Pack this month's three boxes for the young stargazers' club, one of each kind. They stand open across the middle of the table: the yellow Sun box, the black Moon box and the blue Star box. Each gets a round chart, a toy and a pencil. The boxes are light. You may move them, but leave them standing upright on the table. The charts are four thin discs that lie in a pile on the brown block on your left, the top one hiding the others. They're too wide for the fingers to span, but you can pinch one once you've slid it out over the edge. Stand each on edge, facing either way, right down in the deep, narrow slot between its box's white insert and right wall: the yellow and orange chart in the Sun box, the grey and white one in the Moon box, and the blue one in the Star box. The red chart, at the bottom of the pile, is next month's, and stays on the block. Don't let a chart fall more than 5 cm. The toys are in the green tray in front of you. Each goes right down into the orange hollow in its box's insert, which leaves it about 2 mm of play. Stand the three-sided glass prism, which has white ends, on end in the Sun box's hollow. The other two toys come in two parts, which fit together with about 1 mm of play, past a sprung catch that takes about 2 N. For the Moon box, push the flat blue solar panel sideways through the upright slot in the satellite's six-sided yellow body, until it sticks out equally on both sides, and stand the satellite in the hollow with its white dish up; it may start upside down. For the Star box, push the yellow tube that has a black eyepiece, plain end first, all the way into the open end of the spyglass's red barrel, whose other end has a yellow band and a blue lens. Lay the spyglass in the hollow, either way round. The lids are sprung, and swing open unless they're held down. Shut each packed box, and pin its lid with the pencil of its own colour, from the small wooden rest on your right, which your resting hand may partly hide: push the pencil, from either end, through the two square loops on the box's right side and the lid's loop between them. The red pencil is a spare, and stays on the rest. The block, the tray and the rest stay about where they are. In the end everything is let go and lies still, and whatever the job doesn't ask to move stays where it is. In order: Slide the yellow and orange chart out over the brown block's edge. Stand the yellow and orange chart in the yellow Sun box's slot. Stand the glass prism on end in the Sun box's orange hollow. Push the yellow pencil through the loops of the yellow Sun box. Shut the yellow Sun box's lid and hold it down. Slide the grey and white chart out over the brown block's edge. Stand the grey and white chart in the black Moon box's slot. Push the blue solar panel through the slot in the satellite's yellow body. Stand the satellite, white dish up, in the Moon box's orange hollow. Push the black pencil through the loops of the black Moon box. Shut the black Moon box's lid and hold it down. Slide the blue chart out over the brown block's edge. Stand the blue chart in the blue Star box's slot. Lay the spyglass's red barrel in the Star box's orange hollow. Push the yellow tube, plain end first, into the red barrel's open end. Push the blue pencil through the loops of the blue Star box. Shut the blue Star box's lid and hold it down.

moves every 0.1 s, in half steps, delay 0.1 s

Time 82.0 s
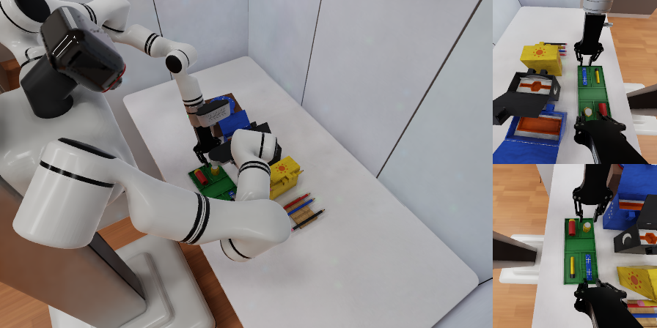C553 R500705364490598515584500554026e504615300 L476701401519594472417500445036e414607447

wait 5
R500508502 L502508498
R500516502 L504516496
R498518504 L504520494
R498518502 L502518492
R498516502 L502516494
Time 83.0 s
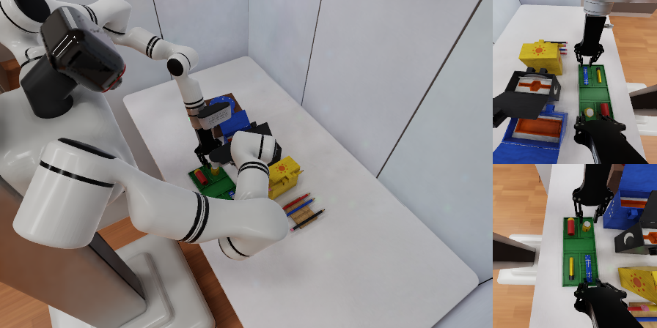C553 R500708365491598515584500554026e503616301 L476703401519594472417500444036e415608446

R498510500 L500510496
R496508500 L500508496
R498510500 L502510496
R498512498 L502512494
R498512498 L502512494
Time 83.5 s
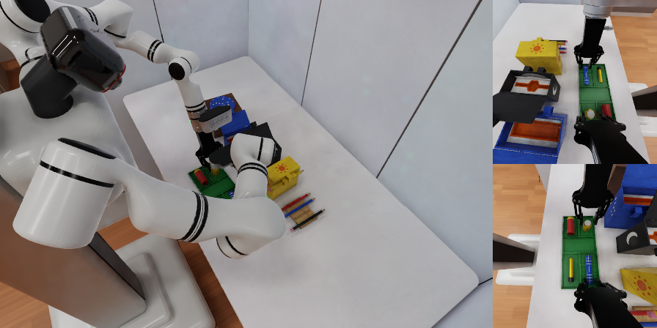C553 R500710365491598515584500554026e502617302 L477706401519594472417500444036e415610445

R496510498 L500510494
R498506500500498500473 L500506498498500500465
R498502498500498500473 L500504498498500500465
R500502498500500500483 L500502500500500500477
R500500498500500500485 L500502500500500500478
